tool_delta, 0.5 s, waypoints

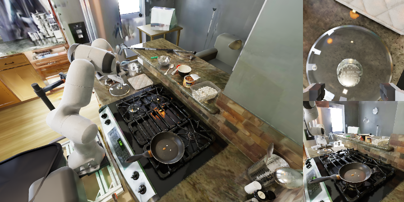R -302 785 1012, 1 100 -1, 84 -2 -54, 68. Camera 872, 0 71 71, 100 0 0

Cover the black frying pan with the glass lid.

R506494537502501502501
